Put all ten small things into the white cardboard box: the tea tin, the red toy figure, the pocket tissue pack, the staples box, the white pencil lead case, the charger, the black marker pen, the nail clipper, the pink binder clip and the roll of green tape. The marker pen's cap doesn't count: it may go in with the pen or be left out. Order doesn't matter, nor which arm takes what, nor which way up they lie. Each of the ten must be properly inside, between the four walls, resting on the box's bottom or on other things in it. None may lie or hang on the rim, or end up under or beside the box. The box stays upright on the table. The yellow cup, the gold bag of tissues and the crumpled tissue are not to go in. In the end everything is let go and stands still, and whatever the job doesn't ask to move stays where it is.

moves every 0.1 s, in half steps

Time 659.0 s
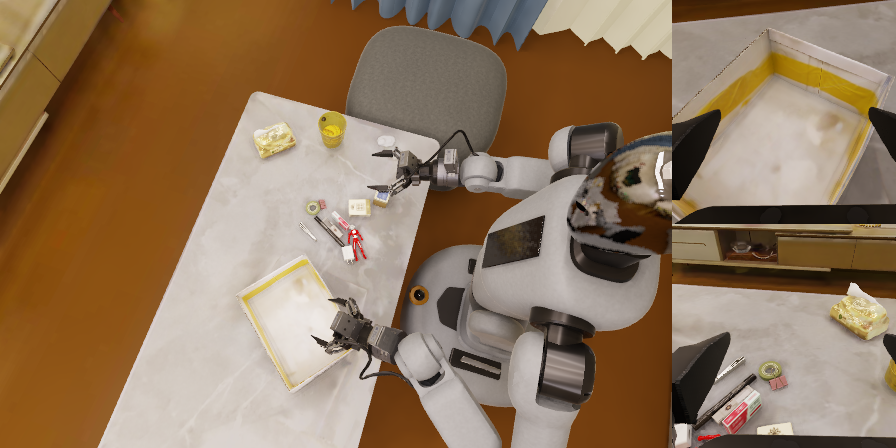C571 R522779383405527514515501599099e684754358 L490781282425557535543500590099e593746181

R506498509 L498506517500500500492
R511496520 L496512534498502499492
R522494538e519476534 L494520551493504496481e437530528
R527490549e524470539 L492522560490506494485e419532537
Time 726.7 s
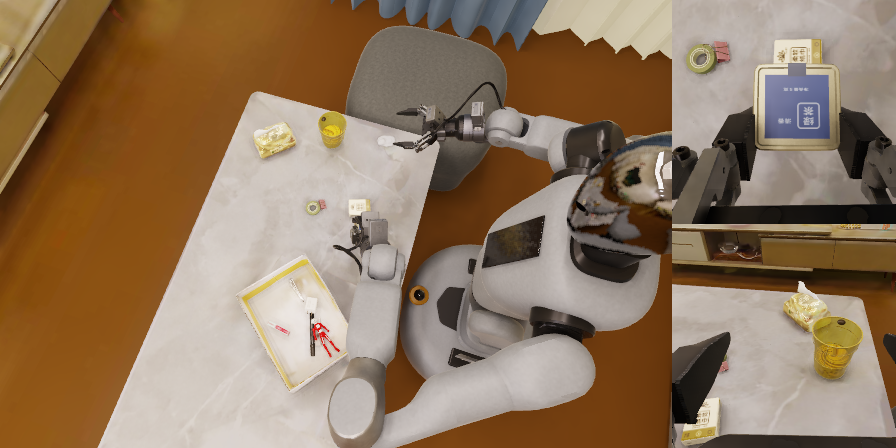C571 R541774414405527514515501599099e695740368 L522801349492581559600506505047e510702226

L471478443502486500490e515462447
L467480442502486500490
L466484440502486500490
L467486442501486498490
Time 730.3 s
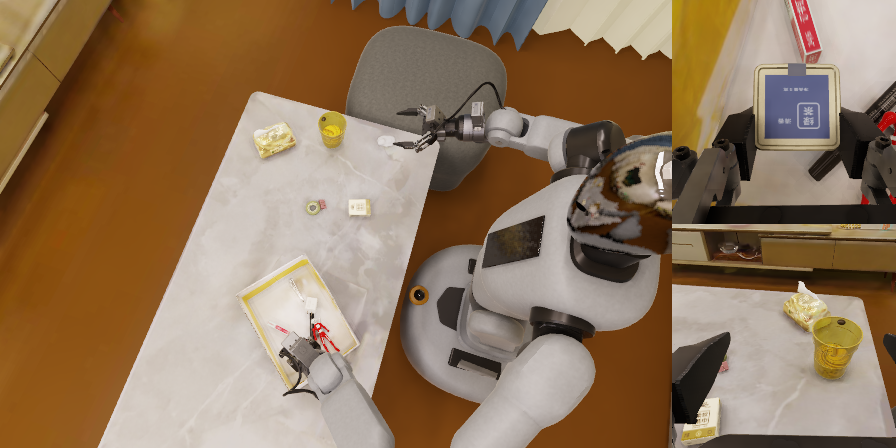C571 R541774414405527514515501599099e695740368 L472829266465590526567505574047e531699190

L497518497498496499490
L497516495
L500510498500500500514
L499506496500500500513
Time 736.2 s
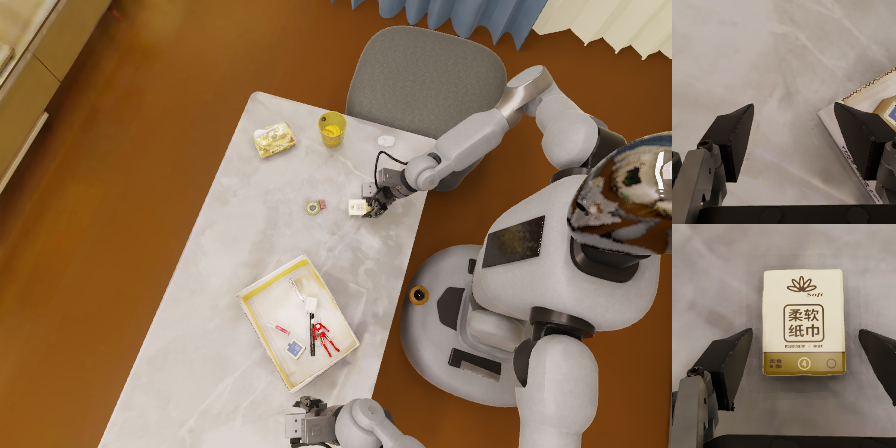C571 R522835376450587499500501600072e634742422 L476786221450587497495501600058e576695165

R491512496e469484514
R493514504
R494514500
R495508497
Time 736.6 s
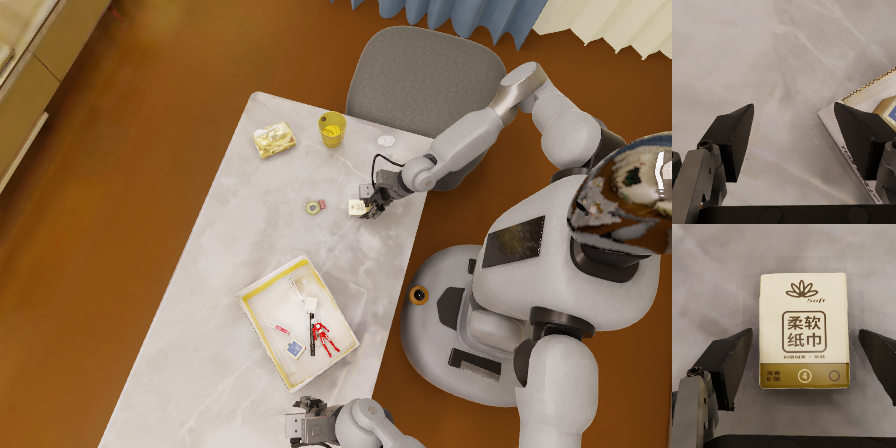C571 R521838377450587500500500600072e630741424 L476786221450587497495501600058e576695165

R497504495500500500460e485490508
R497500497500500502460e487490507
R500500500500498500460
R504502499500498500460
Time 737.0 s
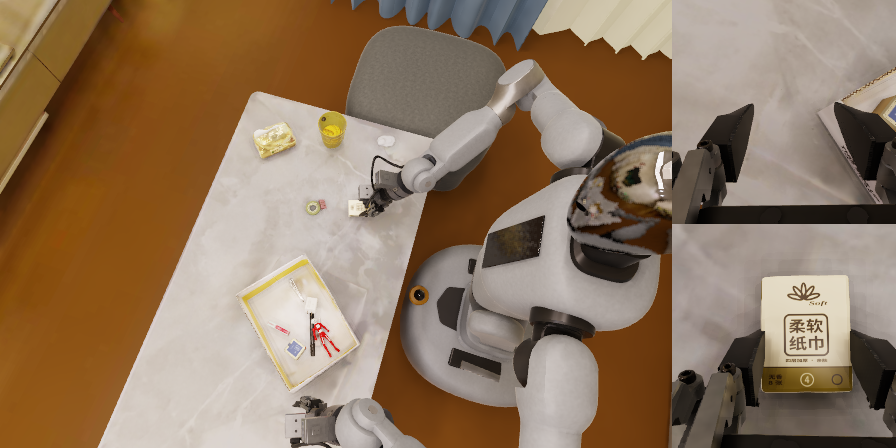C571 R520838376450586500500501600052e628740425 L476786221450587497495501600058e576695165

R502502500500500500460
R502500500500500500460
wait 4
R499482496
R499466494
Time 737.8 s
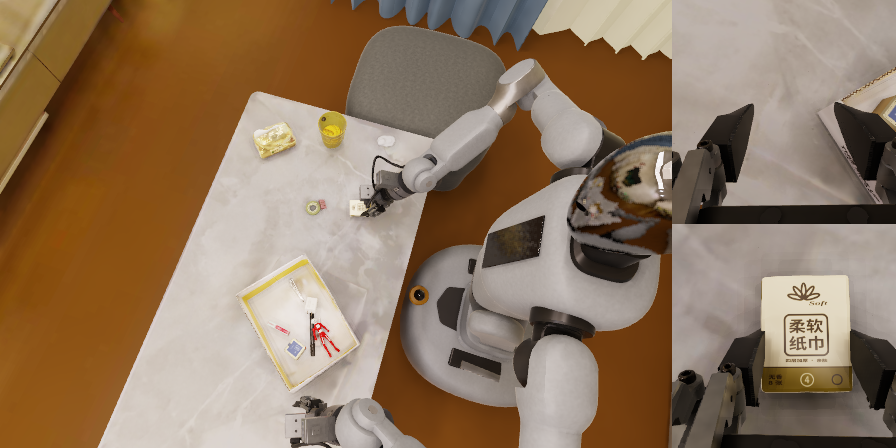C571 R521838376450587500500500600052e628739425 L476786221450587497495501600058e576695165

R482436478503494503490
R467416461505490505490e466482513
R460420448501488506490e453484510
R463438450501488504490
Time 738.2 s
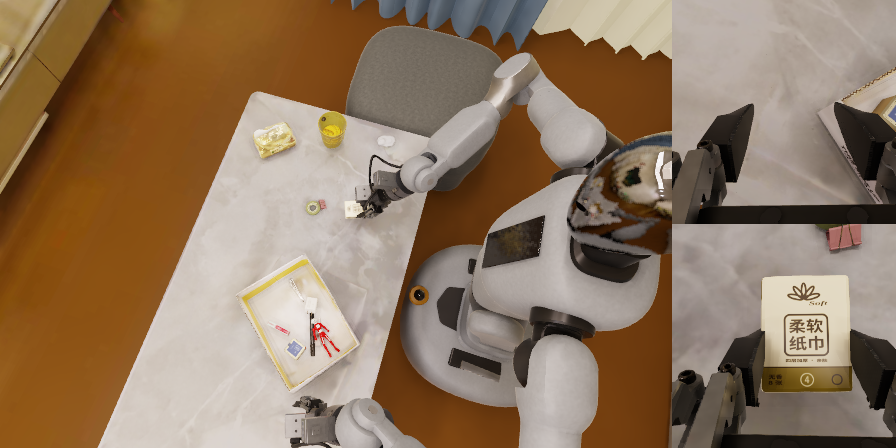C571 R516824370449586499495498600052e623736427 L476786221450587497495501600058e576695165

R465454451502490501490
R462454446503492503490
R458454447501492504490e437494495
R456456447501490504490e430484499
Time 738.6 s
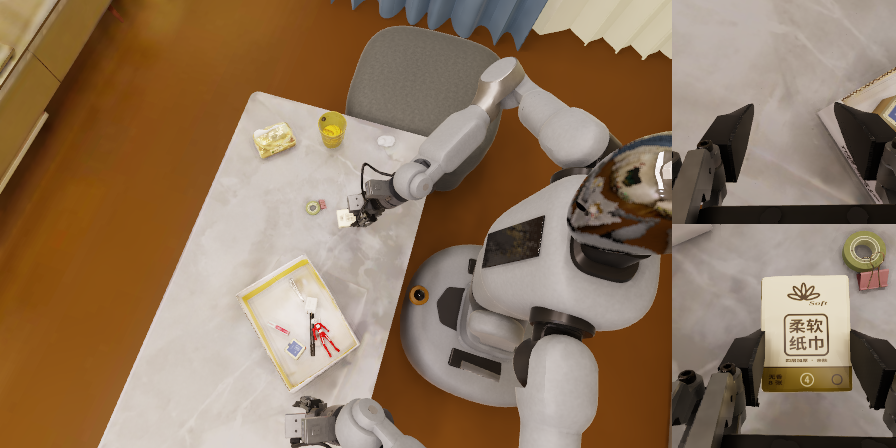C571 R509815359448586497488496599052e612738425 L476786221450587497495501600058e576695165

R455460454503490503490
R460466448502492501490
R457466451502492501490
R454466448500492502490e426482486
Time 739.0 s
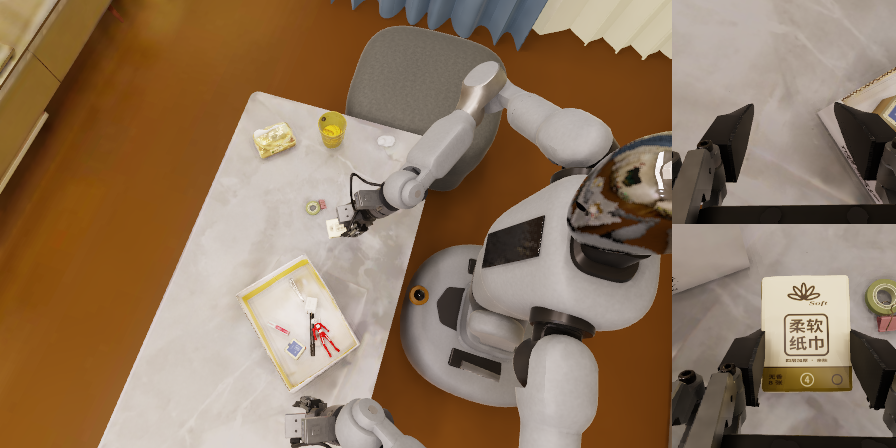C571 R503809350448585495482495598052e602738422 L476786221450587497495501600058e576695165

R453470452503492503490e426476486
R453472452503492503490
R454474448502492501490
R454476450502492501490e430474474
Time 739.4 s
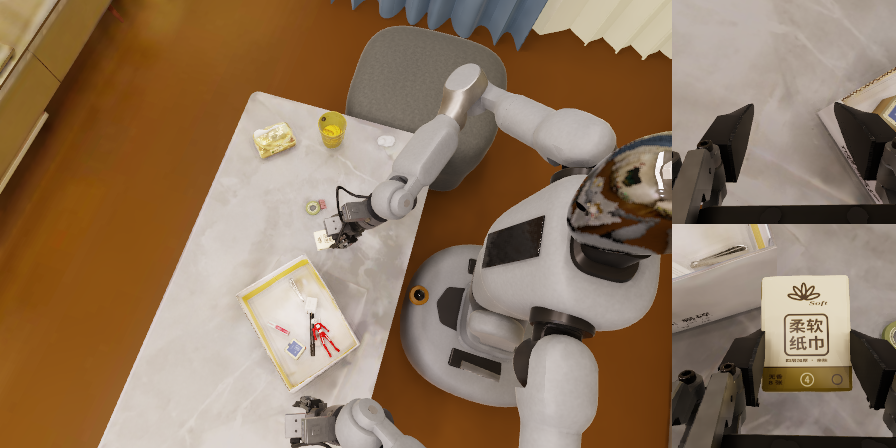C571 R493803338448585493476494597052e586735417 L476786221450587497495501600058e576695165

R452478448500492502490e430470474
R452480450500492502490
R452484448502492501490
R453488446502492501490e435472465
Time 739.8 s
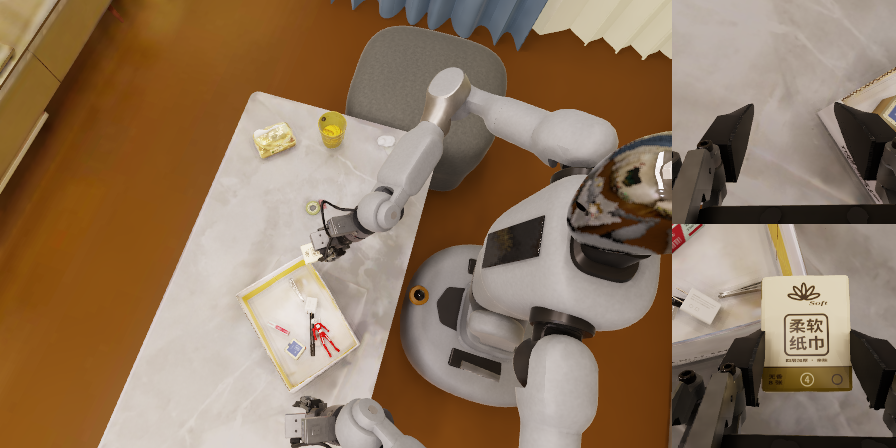C571 R484800327448585490470493595052e574731411 L476786221450587497495501600058e576695165

R453492446500492502490e437466464
R452496450502492501490
R456506449502492500490
R457510445500492500490
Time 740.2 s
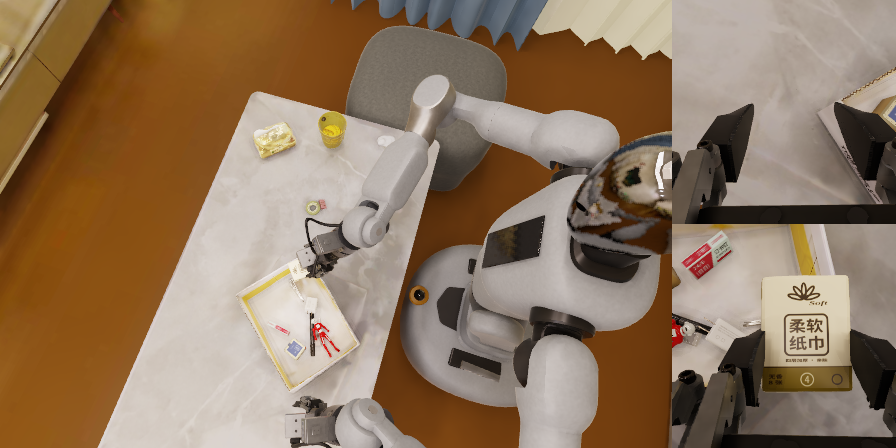C571 R476800315448585487464493593052e563726402 L476786221450587497495501600058e576695165

R459522451500494502490e449468455
R461530450500494502490e447462454
R465540459502492501490
R468546463502492500490
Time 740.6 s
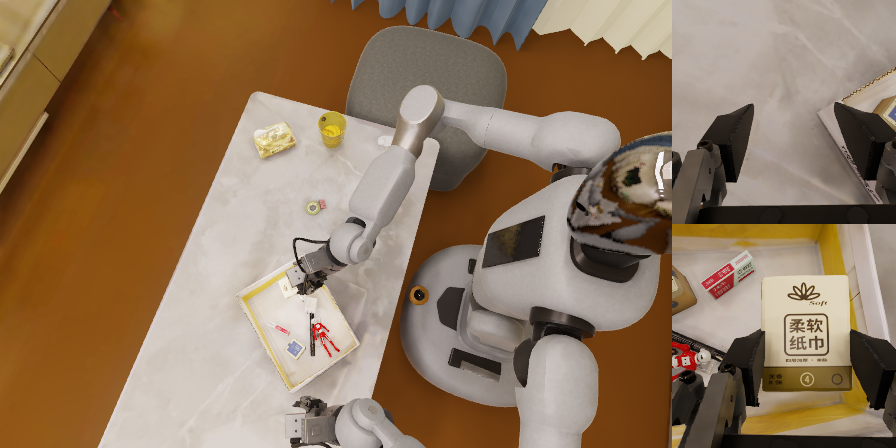C571 R470805306449584484459493591052e555723394 L476786221450587497495501600058e576695165

R475556467502494500490e470490454
R480560470500494500490e472488455
R482562478502492500490
R482564484502494501490
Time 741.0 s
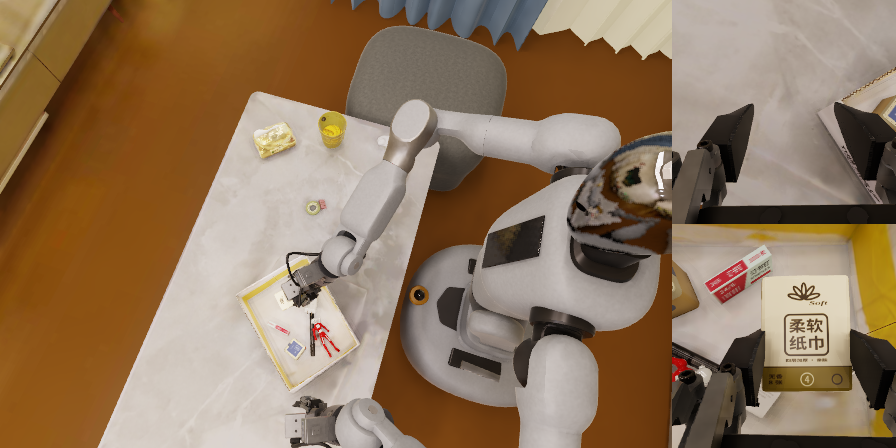C571 R467817299450585481454493588052e550722386 L476786221450587497495501600058e576695165

R486562485500494502490
R493556487500494500490
R490542494500496500490e492504475
R493522496e492494484
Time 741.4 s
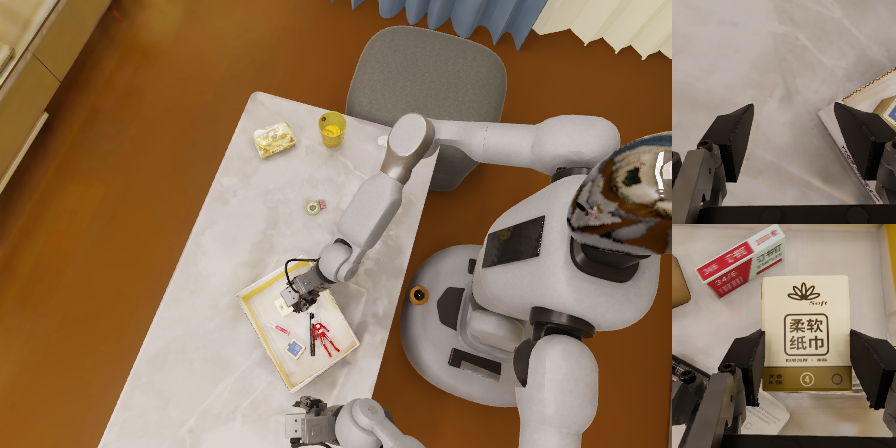C571 R465829296451584478450493586052e549725380 L476786221450587497495501600058e576695165

R491516498
R488516495
R492520494498498500490
R495518495
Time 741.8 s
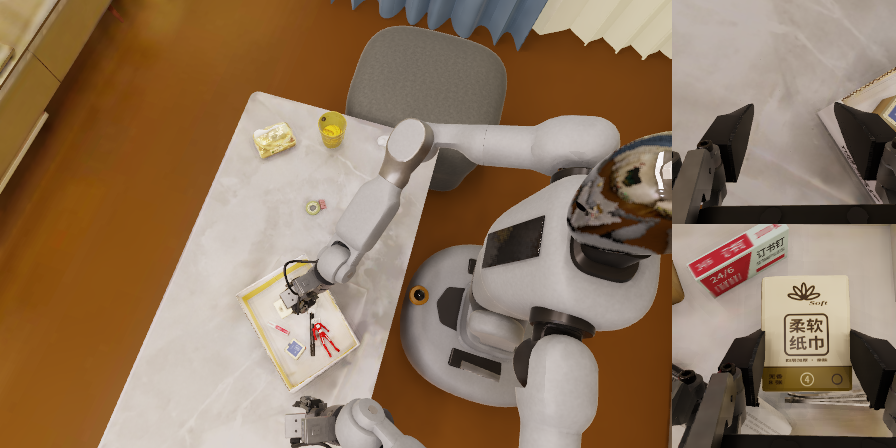C571 R464832295451584477449494586052e549726377 L476786221450587497495501600058e576695165

R494514500
R495512495
R494512493
R495512495500498500490
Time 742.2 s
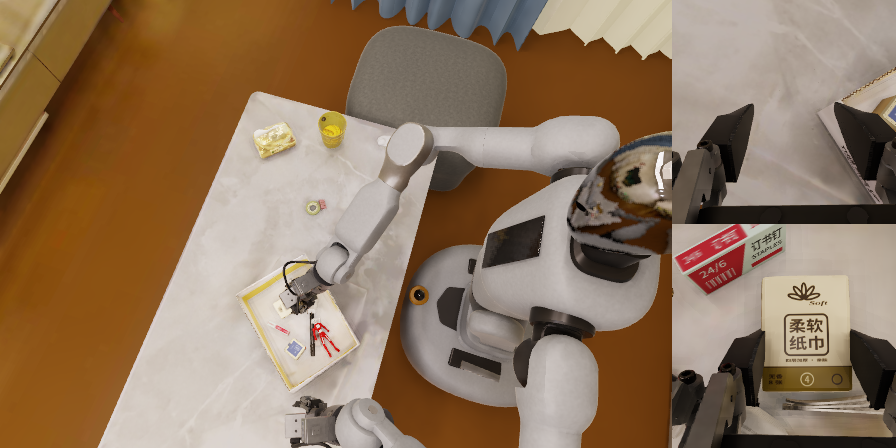C571 R463835295452584477449494586052e549727376 L476786221450587497495501600058e576695165

R495506495500498502514
R496502499500500502514
R499500496500500500512
R497500497500500500505
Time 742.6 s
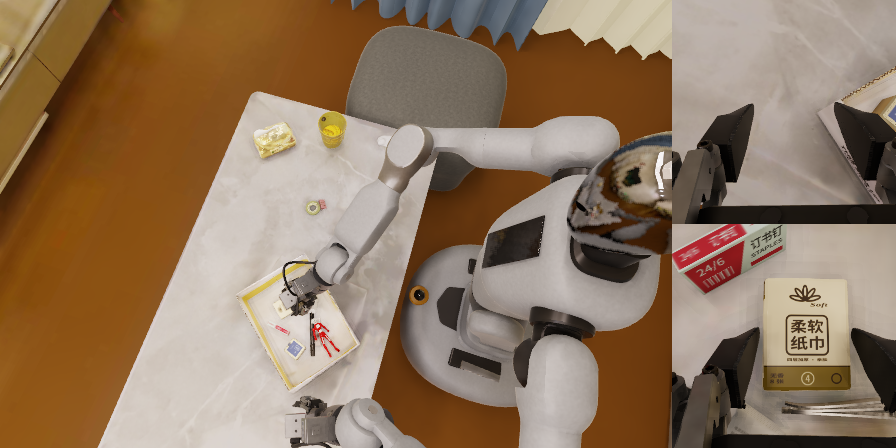C571 R463836295451584477448494585064e549728375 L476786221450587497495501600058e576695165

R497498497
hold
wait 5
R505482503
R510464506
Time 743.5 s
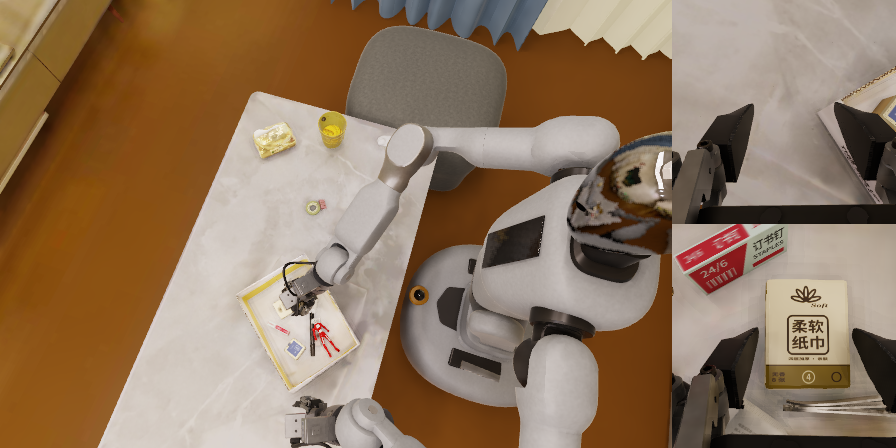C571 R463835295452584477449493585064e549727375 L476786221450587497495501600058e576695165

R520430514500508500500
R530408521500514500500
R539394525498514500500
R546396536498514500500
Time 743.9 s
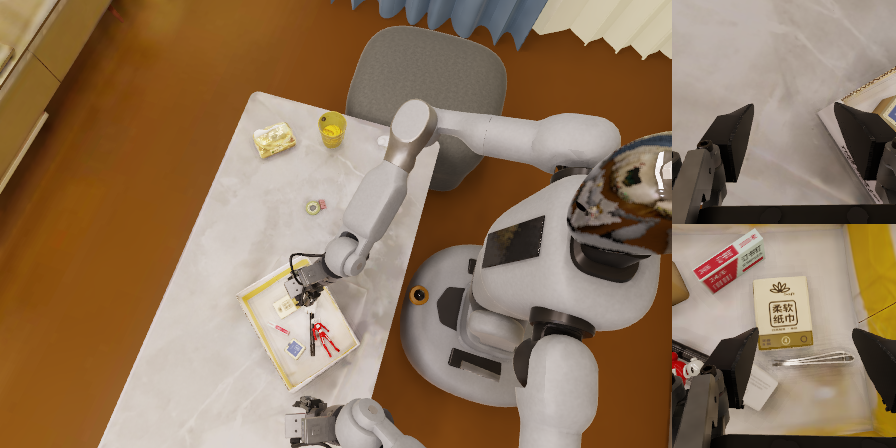C571 R469817303450585484458492591064e551721387 L476786221450587497495501600058e576695165

R541418539498512500500
R534438537498508500500
R532454544498508500500e514458548
R527460551498510500500e514452548
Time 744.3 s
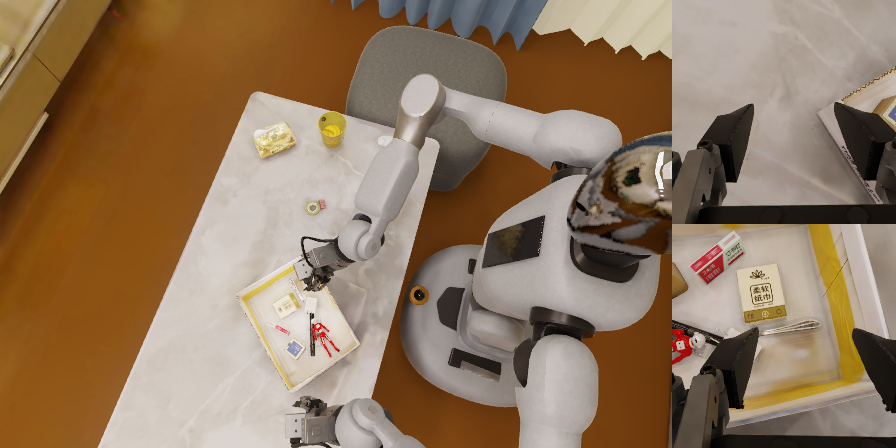C571 R475806310449585487465494594064e554716398 L476786221450587497495501600058e576695165

R527470559500510500500
R528480563500508500500
R527490565500510500500
R523496566500510500500
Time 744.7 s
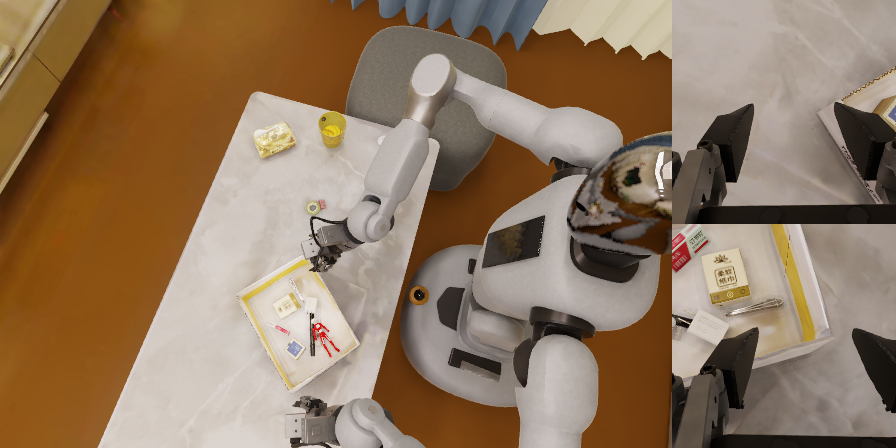C571 R480801325448585491473493596064e561710408 L476786221450587497495501600058e576695165

R522504564498510499500e531478542
R520508569498510499500e533478541
R518514572500510500500
R517520568500510500500
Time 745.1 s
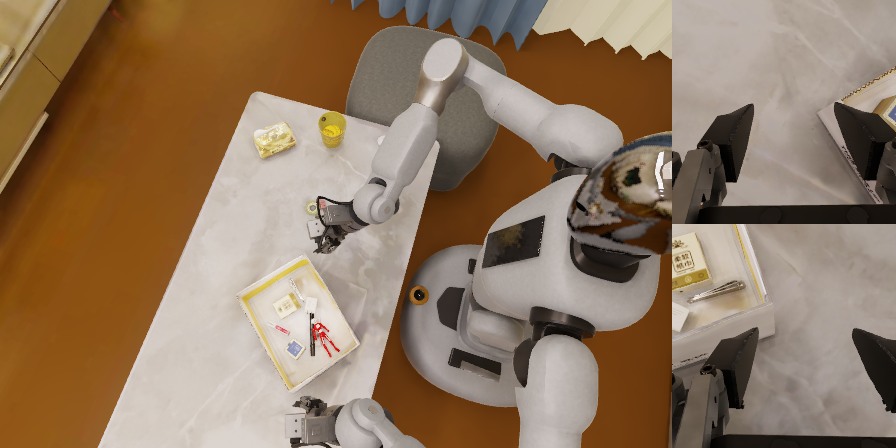C571 R483803339447585494480494598064e568708416 L476786221450587497495501600058e576695165

R519526565498510499500
R519528565498512499500
R517530566498512499500
R516534562498510499500
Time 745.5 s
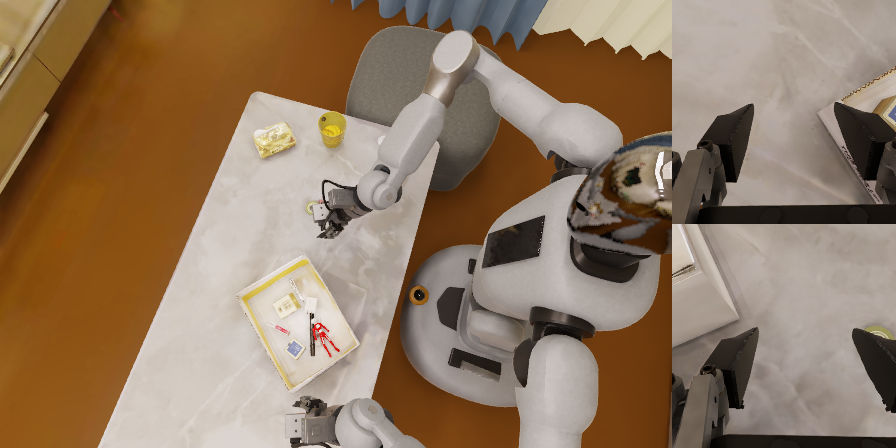C571 R486808352448585497487496599064e575709422 L476786221450587497495501600058e576695165

R512536565498512499500
R511540567498512499500
R510542565498512499500
R510544565500512498500
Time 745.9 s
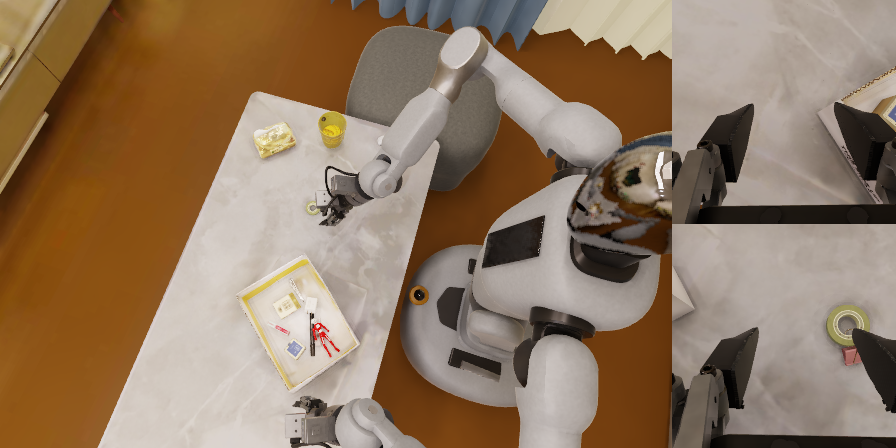C571 R488816364448586499495498600064e581710425 L476786221450587497495501600058e576695165

R506528540500506498500
R503526534500506498500e518516506
R501528535498508499500e518520506
R504532540498508499500
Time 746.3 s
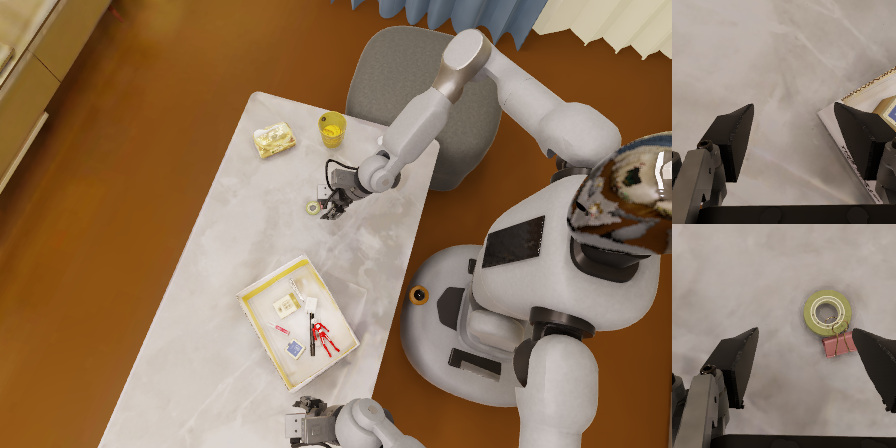C571 R489822370450586500499500600064e584713426 L476786221450587497495501600058e576695165

R501516527
R496514517500504500500
R495518514
R497520511
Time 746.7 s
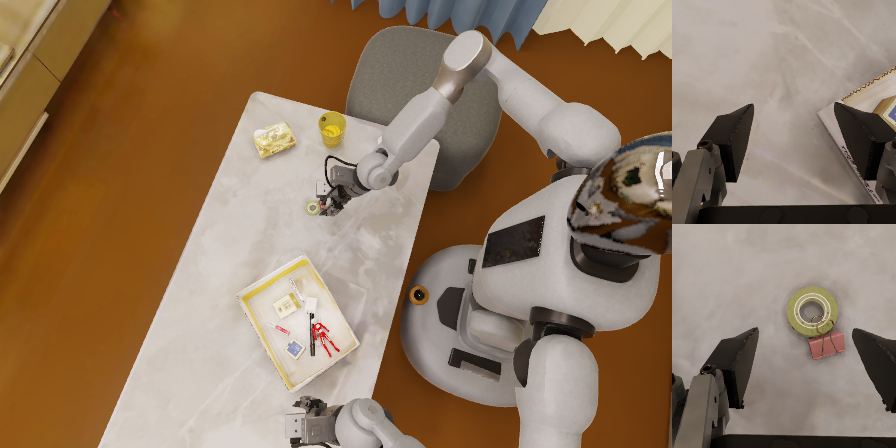C571 R488825374450586501502500600064e584714426 L476786221450587497495501600058e576695165

R497518511500502500500
R498516509
R498514509
R498514507500502500500
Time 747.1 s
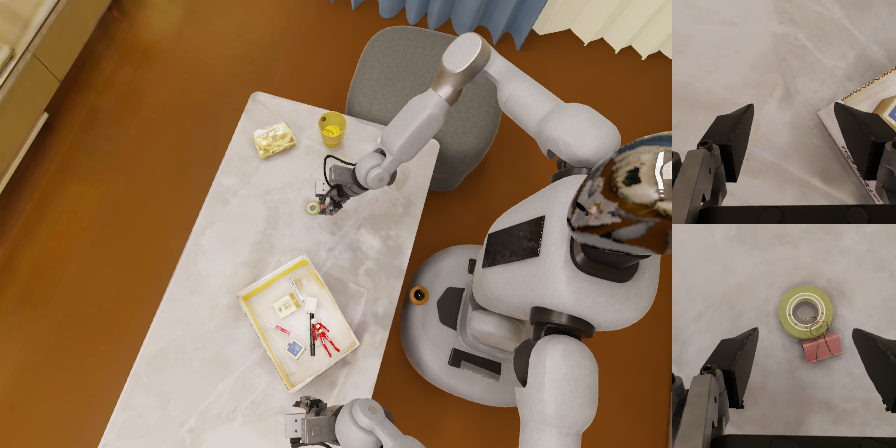C571 R487827376450586501503500600064e584715426 L476786221450587497495501600058e576695165

R498514507
R501510504
R501504504
hold
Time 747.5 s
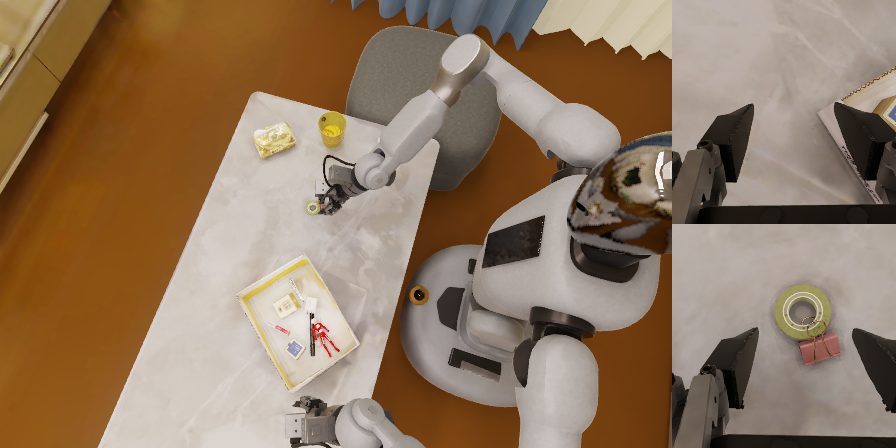C571 R487829376450587502503500600064e584716425 L476786221450587497495501600058e576695165

hold
R494516501
R486528501
R490522501
R490518502
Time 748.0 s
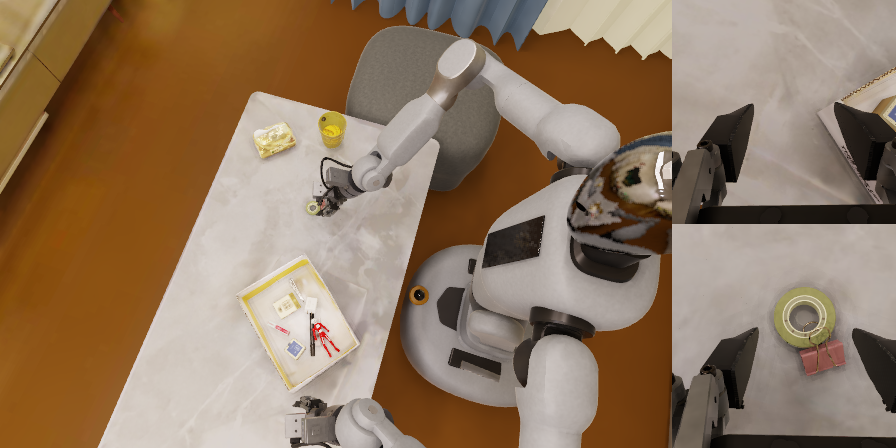C571 R485832376450587502503500600064e582718424 L476786221450587497495501600058e576695165

R488520503
R490522501
R493518504
R494516501
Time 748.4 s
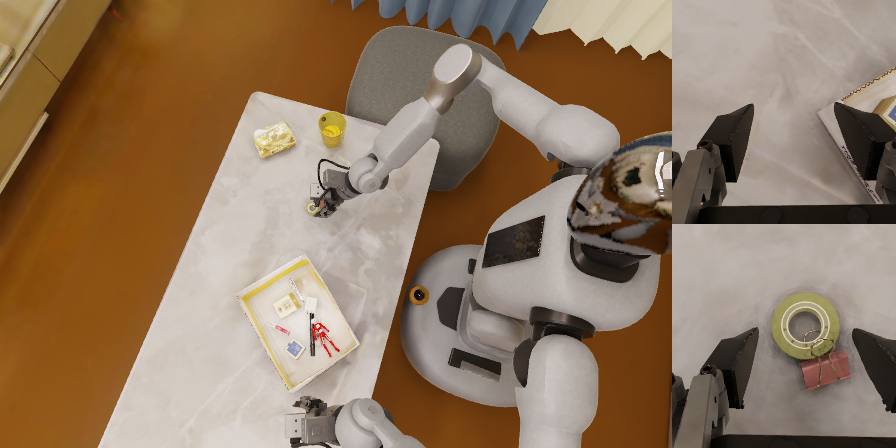C571 R483836377450587502503500600064e580719422 L476786221450587497495501600058e576695165

R494514501
R494514500
R492514502
R496510501
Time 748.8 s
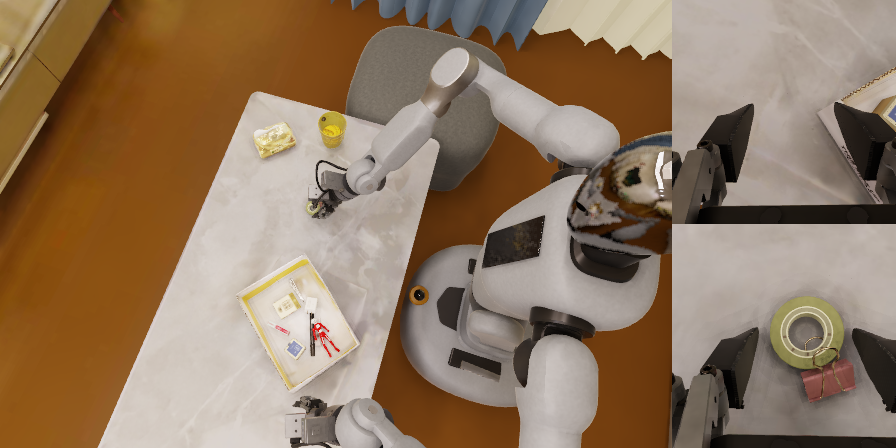C571 R482838377450587502503500600064e579721421 L476786221450587497495501600058e576695165

R500506502500502500460
R500502500500502500460
R500500498500500500460
R500500498498500500460
